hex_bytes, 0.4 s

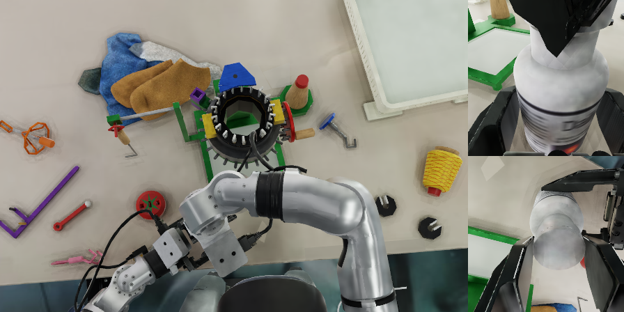R -41 809 98, 0 100 0, -86 0 -52, 38. L -41 882 102, 81 21 55, 56 0 -83, 56. Camera 927, 0 96 26, 100 0 0

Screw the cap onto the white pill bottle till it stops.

7FE7FD83D800800800FFF800800800800800800CEE
